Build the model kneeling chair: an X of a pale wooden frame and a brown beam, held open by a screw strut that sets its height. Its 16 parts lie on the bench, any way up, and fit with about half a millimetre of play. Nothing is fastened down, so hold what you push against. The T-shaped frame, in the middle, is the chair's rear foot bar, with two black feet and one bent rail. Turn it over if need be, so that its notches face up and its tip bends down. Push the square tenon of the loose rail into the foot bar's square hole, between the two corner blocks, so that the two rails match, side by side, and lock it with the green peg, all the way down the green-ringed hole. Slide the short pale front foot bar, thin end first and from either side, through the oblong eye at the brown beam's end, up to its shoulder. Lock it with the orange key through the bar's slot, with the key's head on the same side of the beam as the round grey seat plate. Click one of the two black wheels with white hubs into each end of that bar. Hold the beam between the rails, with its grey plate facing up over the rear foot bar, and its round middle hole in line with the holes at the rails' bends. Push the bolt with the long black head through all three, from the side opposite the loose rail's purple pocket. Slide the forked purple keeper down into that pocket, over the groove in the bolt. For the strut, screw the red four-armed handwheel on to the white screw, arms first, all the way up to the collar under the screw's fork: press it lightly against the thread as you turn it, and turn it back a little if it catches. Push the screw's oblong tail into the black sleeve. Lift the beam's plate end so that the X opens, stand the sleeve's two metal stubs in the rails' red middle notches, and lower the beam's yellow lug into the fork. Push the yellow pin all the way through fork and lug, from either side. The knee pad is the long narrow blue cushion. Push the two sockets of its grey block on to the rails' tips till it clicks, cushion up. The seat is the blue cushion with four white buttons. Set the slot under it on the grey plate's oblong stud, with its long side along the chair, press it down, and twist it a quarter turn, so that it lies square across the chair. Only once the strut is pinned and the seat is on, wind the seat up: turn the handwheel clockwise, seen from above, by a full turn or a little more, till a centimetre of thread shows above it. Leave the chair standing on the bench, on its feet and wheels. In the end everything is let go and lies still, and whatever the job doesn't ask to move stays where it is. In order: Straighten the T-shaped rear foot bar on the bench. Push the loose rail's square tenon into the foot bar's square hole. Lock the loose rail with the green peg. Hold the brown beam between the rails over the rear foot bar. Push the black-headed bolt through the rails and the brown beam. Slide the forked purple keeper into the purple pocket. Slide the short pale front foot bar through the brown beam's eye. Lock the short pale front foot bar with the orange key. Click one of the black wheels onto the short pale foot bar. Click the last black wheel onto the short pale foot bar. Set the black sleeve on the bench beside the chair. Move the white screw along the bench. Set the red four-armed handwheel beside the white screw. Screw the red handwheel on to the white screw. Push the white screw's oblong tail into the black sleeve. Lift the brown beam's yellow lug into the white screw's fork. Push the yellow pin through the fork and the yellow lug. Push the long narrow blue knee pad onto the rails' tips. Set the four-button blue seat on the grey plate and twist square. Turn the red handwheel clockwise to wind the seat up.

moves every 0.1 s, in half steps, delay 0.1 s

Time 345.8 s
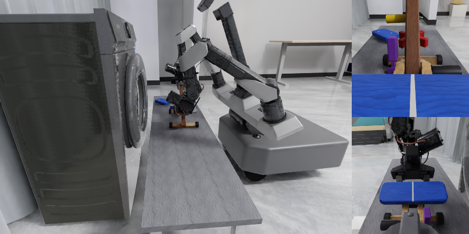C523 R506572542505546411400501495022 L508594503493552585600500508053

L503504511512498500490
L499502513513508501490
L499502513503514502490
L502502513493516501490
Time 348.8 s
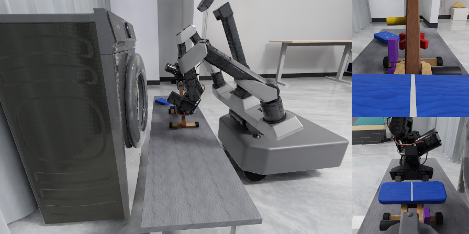C523 R506572542505546411400500495022 L509594503493549587600501507053

L504504498
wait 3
L503502499499500497520
L503502499499500497520
L500502500498500499515
hold
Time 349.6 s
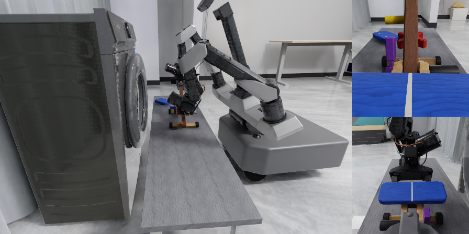C523 R506572542505546411400500495022 L509595503494550587600500507071

hold
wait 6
R500500500500500500519
R500500500500500500519
R500500500499500502515
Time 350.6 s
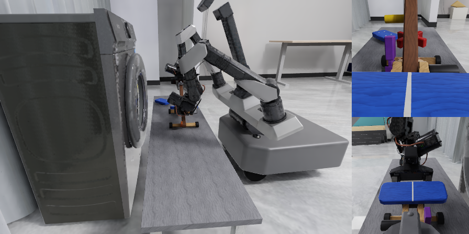C523 R507572542506546411400502494037 L509595503494550586600500507071

R493494501
R493496501
R493496501
R496496500
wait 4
R497486526 L502488480
R494472552 L503476463
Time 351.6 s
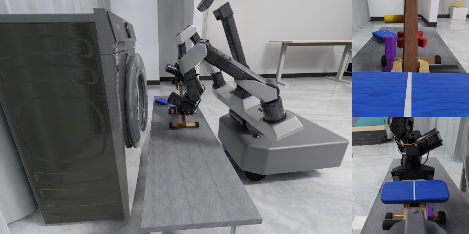C523 R507572543506546411400502494039 L509595503495550586600500506071

R487466564 L501470450
R484464565503504499500 L500472447502498501500
R474494559515518478540 L502472448
R462520552527532460540 L502472448
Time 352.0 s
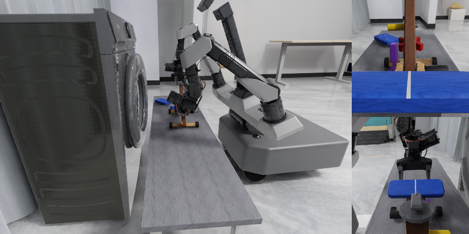C523 R505566556505549413400508498055 L510589493495549587600501506071

R458538545531536453534 L500482468
R458544541532540452515 L499494486
R458546541534544452505 L502500497
R460542542533544454500
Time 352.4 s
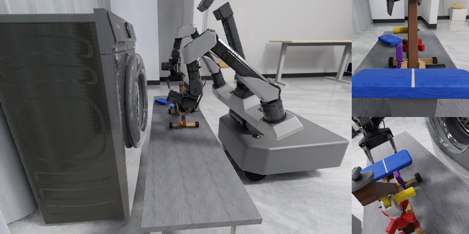C523 R497574564501565424410534528088 L509586489493549587600501507071

R463540546531546458500
R463540548530550459500
R467536550531552462500
R466534552530554467500
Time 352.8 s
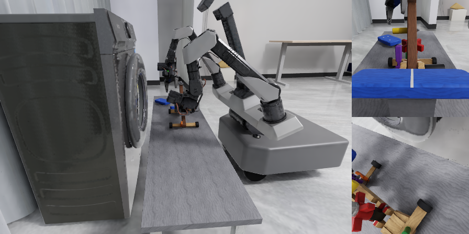C523 R489582575499583444446547570088 L510586489494549587600501507071

R465532554529556468500
R468530556528556470500
R470528557529558473500
R472526558530560476500
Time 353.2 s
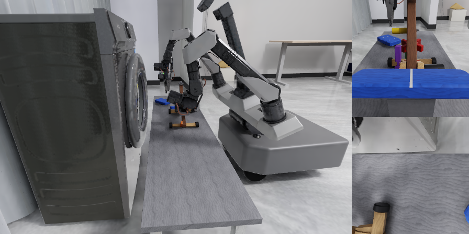C523 R482588587498593464492536593088 L510586489494549587600501507071

R473524560530562480500
R474522561529562482500
R478518563528562486500
R478516563529562489500
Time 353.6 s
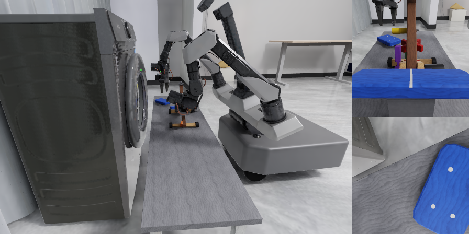C523 R476592600497599486541514590088 L510586489494549587600501507071

R482526552524552490500
R484538541519542495500
R496532523510522494500
R502516508502506497500
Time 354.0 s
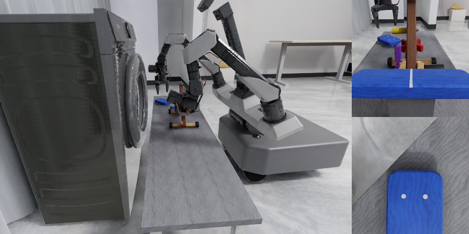C523 R473597608500600500567500575088 L510586489494549587600501507071

R502504501
hold
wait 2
R499526497
R499546497
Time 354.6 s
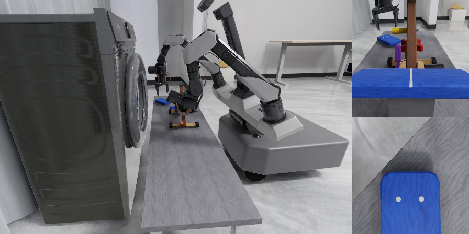C523 R473597608499600500567500574088 L510586489494549587600501507071

R504554498
R509548496
R506538497
R504532498
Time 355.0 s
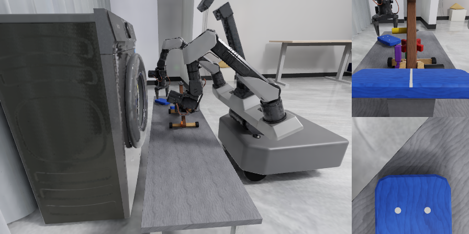C523 R472606608499600500567501574088 L510586489494549587600501507071

R505526498
R504518498
R504516498
R504518498
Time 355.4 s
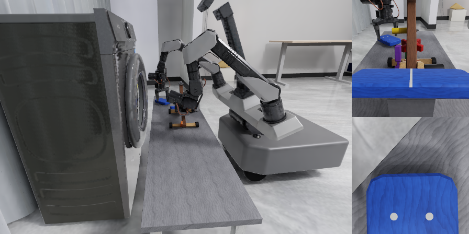C523 R472609608499600500567501574088 L510586489494549587600501507071

R504520498
R504520498
R504514498
R504508498
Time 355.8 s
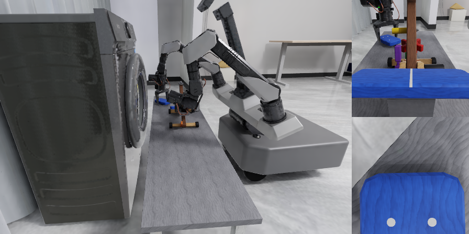C523 R472612608499600500567500574088 L510586489494549587600501507071

R501504498
hold
hold
R504502498
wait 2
R500500500502500501460
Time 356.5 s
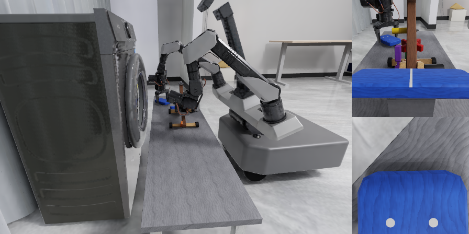C523 R472613608499600500567500574088 L510586489494549587600501507071

R500500500502500501460
R501500498500500500460
R501500498500500500460
R501500498500500500460
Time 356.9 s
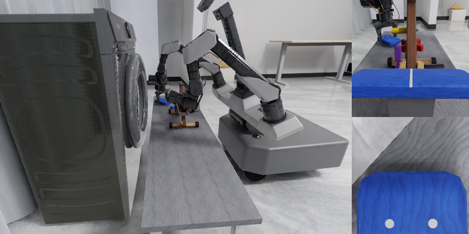C523 R472613608499600501567500574073 L510586489494549587600501507071

hold
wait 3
R500470500500498500490 L491464525508500502460
R503440499500496500490 L482428547514500503460
R510414487501478498490 L478432579517504507475
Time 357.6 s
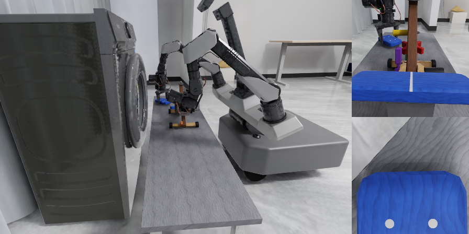C523 R474609608501600501566499575073 L510582492494546589600498507037

R518404476501460498490 L476454599516504509494
R538402462502442497490 L489488609514504503500
R552402456503432495490 L498506609512502502500
R562404459499428493490 L509510611513502501500
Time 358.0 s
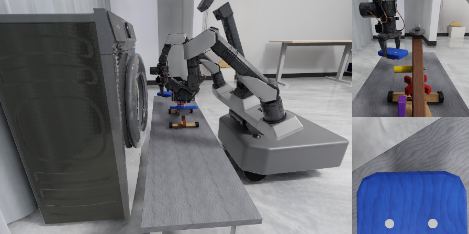C523 R482592601506600503532495595073 L506576512493537593600500507032

R567408467499428493490 L518504611516502500500
R570416470499430493490 L513502570509502500500
R568422465498428492490 L507502525
R562432459499428493490 L495498502
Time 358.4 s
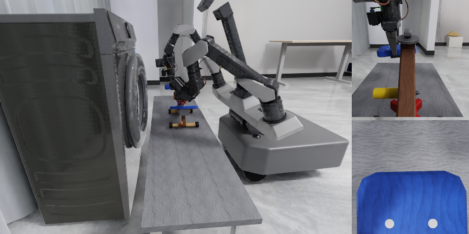C523 R495578595510599507485495599073 L509577526495531595600499505032

R558438450498428495490 L493496501
R552444437497426494490 L495496502
R545448429498424492490 L495496502
R542454422498424492490 L497496501
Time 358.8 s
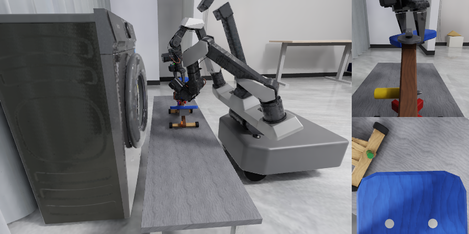C523 R507567585512598513437498577073 L508577526495531595600499506032

R536458417497424494490
R540458421495422497490
R541456427496422500490
R545450436497424501490
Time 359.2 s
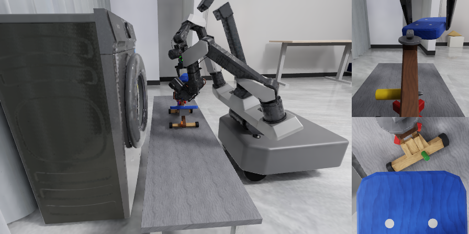C523 R517559569507598519404502527073 L508577526495531595600499506032

R546448439496424502490
R528468463496454502490
R509488484497484501490
R498496499
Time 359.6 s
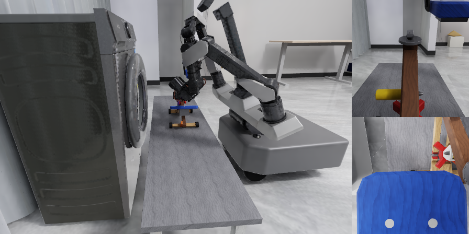C523 R523552561500598518400501494073 L508577526495531595600500506032

R496498500
R497498498
R496498500
R497498501
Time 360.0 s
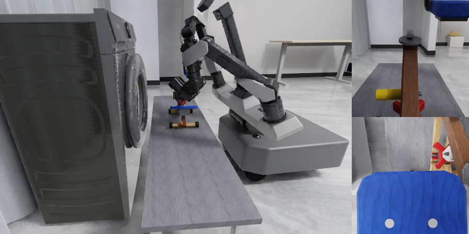C523 R522552561499598518400501494073 L508577526495531595600499506032

hold
hold
L497504517
L496508532
L498512536
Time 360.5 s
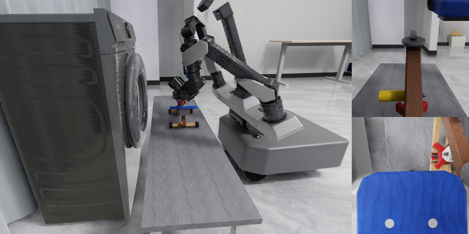C523 R522552561499598518400501493073 L506577529493531595600500507032

L502514529500500500500
L501510519
L502508517
L502506517
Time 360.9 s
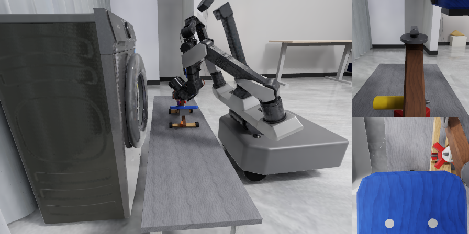C523 R522552561499598518400501493073 L506579533493531595600500507032

L502508517
L502508517
L502508517
L502508513
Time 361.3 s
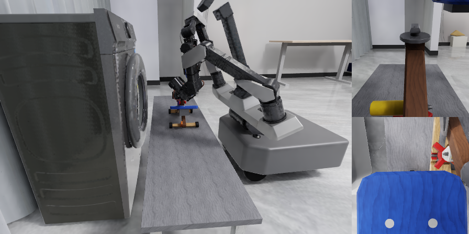C523 R522552561499598518400501493073 L506579536493531595600501508032

L502506508
L502504504
L503504502
L503504502
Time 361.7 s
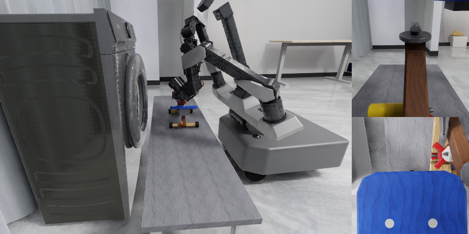C523 R522552561499598518400501493073 L506580536493530595600501507032

L503504502
hold
hold
L500500500500500500468
L500500500500500500468
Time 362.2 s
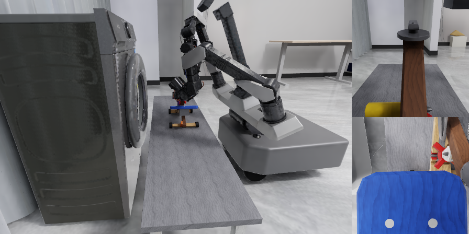C523 R522552561499598518400501493073 L506580537493531595600500507025

L500500500500500500482
L500500500500500500482
L498500499500500500481
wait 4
R480502482
R462506462
R451512452
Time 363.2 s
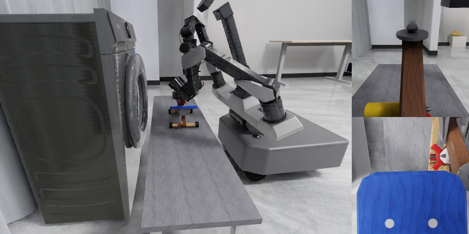C523 R520552559499598518400500493073 L506580537493531595600500507019

R457512455
R473510471
R477508476
R478506478
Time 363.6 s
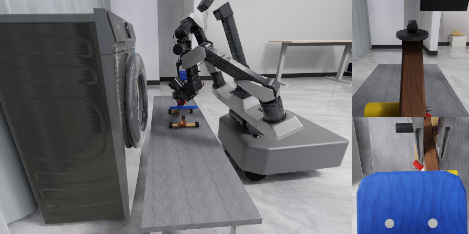C523 R512553551499598519400500493073 L506580537493531595600500507019

R477506476
R483506481
R487506486
R490508490
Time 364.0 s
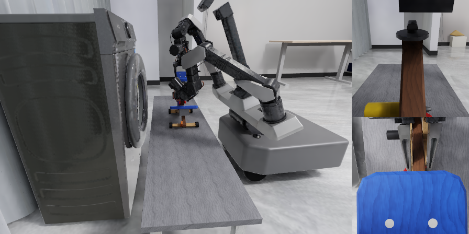C523 R508554547499598518400500493073 L506580537493531595600500507019

R492508491
R493510492
R493510492
R492508493
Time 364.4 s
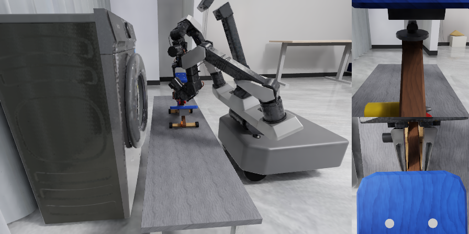C523 R506556546499598519400500493073 L506580537493531595600500507019

R496504495
R499502497
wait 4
R502506501
R501512503
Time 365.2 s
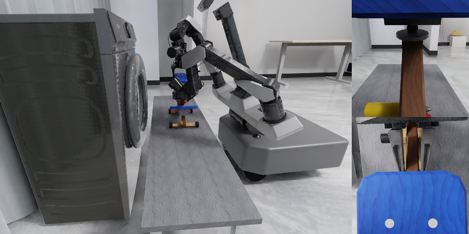C523 R506557545499598518400500493073 L506580537493531595600500507019

R500510504
R500510504
R499512502
R499510502
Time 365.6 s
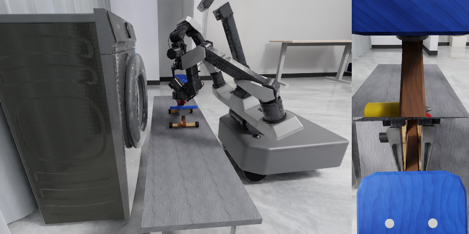C523 R506559546499598519400501493073 L506580537493531595600500507019

R499504502
hold
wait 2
R499506502499500497490
R501508503498500495490
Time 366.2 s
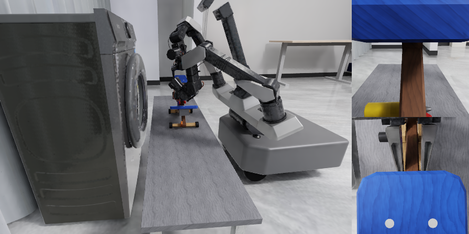C523 R506559546500598518400501493073 L506580537493531595600500507019

R498504503499524502490
R497504501502548508490
R497504501501554510490
R497506501502550508490
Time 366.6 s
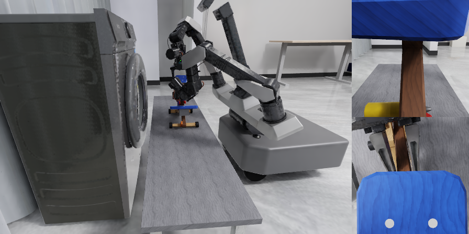C523 R505559546501599517402497521073 L506580537493531595600500507019

R497506501502552508490
R497506501501552510490
R497504501501552510490
R497504501501552510490
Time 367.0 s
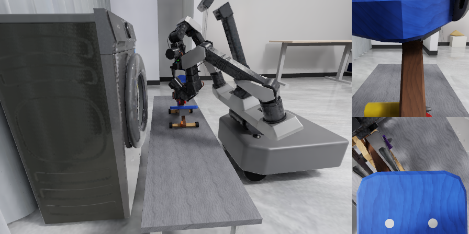C523 R505559546501599516418491556073 L506580537493531595600500507019

R499502502502552508490
R500500500502552508490
R499500502502550508490
R499502502502552508490
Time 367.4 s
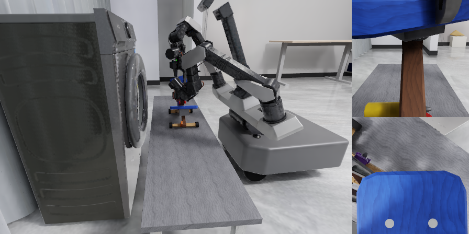C523 R505559546501599517446486583073 L506580537493531595600500507019

R499502502501552510490
R499502502501552510490
R499502502502552508490
R499502502501552510490
